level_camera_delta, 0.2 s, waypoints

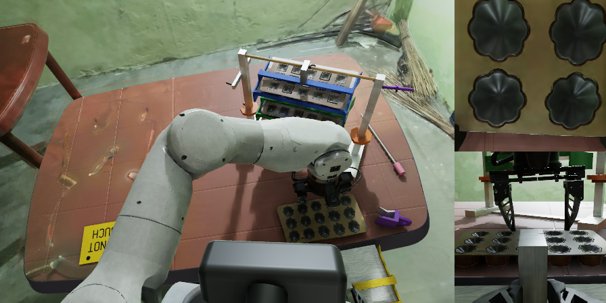R 160 811 140, -15 4 99, 99 0 15, 14. L 144 829 388, 3 100 1, -99 3 -13, 82. Camera 851, -12 82 56, 99 14 0

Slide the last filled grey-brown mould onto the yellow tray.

R499500504500500500486 L500501497499500500501
